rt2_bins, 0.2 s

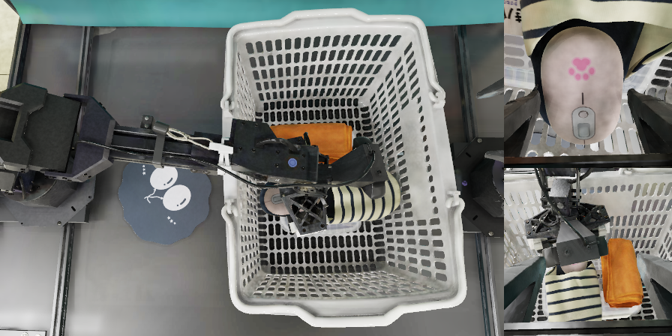R 0 -251 391, 0 93 -36, 100 0 0, 63. L -42 -49 136, 1 -1 -100, -97 -24 0, 63. Camera -157 0 799, 24 5 -97, 3 -100 -4

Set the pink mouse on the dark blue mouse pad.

0 128 128 128 128 128 128 2 128 128 123 128 128 128 0
